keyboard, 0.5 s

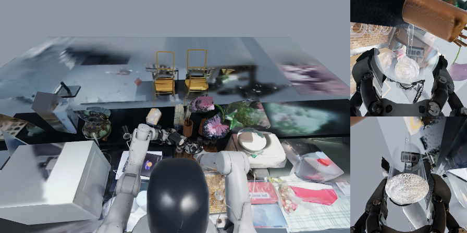R 23 918 632, -71 4 71, -28 90 -33, 63. L -14 917 669, 82 50 27, 36 -82 44, 83. Camera 1196, -1 73 68, 100 1 0

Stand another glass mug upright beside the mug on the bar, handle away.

R> d2 r1 s1 z22 L> a2 f1 w1 j1 x52
